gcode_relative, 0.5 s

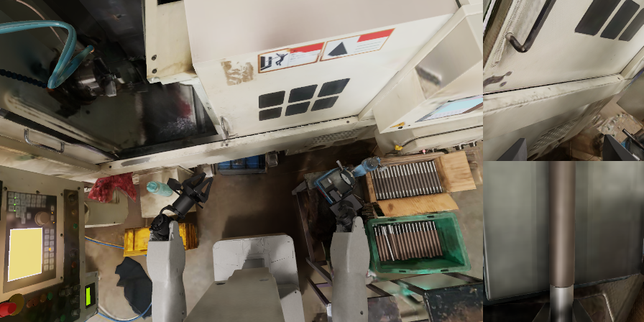R 348 -427 52, 41 -25 -88, 43 -79 43, 11. L 456 103 300, 71 -70 -11, -56 -65 50, 43. Base. Head -10 52. Camera 306 -72 1150, 23 5 -97, -9 -99 -8

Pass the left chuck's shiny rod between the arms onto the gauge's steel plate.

T1 G91 G1 X0.2 Y0.1 Z0.6 A0.0 B0.0 C0.0 S26.7
T2 G91 G1 X0.0 Y0.0 Z0.0 A0.0 B0.0 C0.0 S43.8
